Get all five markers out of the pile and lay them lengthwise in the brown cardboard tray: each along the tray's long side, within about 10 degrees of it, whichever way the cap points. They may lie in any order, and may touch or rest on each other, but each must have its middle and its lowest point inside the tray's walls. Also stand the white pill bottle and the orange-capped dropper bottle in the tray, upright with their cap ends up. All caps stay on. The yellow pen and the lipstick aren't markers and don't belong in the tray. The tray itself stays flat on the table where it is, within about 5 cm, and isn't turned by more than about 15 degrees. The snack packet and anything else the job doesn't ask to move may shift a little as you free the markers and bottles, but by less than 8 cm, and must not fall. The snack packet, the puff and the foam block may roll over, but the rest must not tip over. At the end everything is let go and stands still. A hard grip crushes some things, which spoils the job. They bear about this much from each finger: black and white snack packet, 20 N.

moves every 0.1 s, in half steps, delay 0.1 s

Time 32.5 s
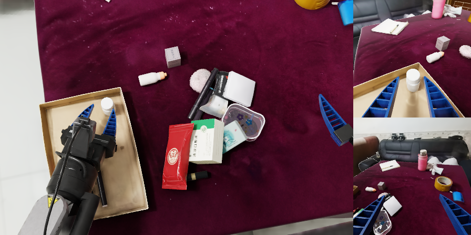C576 R582693315453524585588503548102e599681191 L458733314523537590597502474046e428680195

L540464500523546538494
L540492506524548542487e532528501
L534498513526546542487
L534504513524546540487
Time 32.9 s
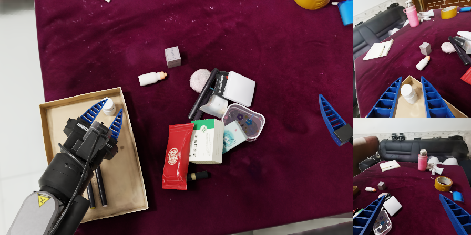C576 R582693315453524585588503548102e599681191 L467729314542532585579532448033e427679196

L534500517526546540493
L538498518526548540500
L540500516526548540500
L540498518526548542500
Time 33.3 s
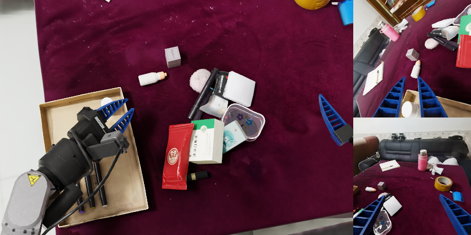C576 R582693315453524585588503548102e599681191 L476730316563534570537566435023e431682206

L540500516526550542500
L542500515526552542500e508490568
L542502515526548542500e510488566
L544498517526548542500
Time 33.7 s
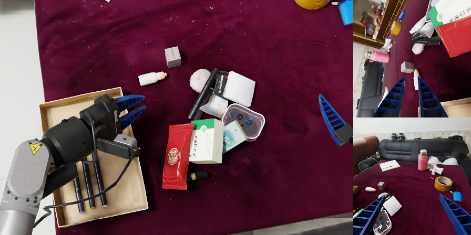C576 R582693315453524585588503548102e599681191 L483731318572543554495581442023e431681217

L543502513524550542500
L541502512526552542500
L543502513526550542500
L545500513526550542500
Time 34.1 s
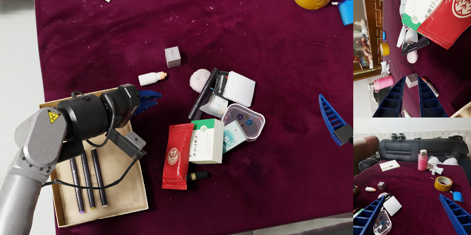C576 R582693315453524585588503548102e599681191 L491732321573558537452582468023e433676231

L545502513526552544500
L545502513526552544500
L545502513526552542500
L543502513526550542500e542478553
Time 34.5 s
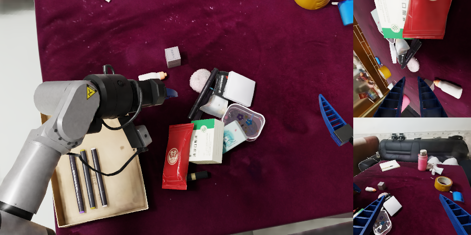C576 R582693315453524585588503548102e599681191 L501733323561576523421560511023e439669245

L543502511526550544500
L541500510523546538500
L537500510521542536500
L519502505511522520500
